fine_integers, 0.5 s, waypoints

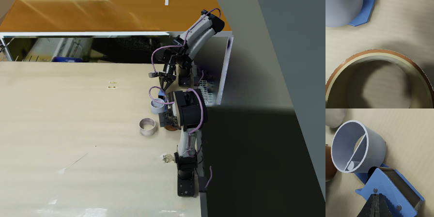R 115 -161 67, 23 63 -74, 42 -75 -51, 0. L 63 25 33, 11 -54 -84, -98 -21 0, 86. Camera 64 978 1099, 3 -70 -72, -100 -4 0
11498,-16100,6690,-24188,-4457,-4820,0,6323,2497,3305,20999,-17041,6272,8609

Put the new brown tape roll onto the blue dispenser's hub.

11406,-16763,6015,-24595,-4339,-4765,0,6290,2723,6441,21035,-17070,6220,4520
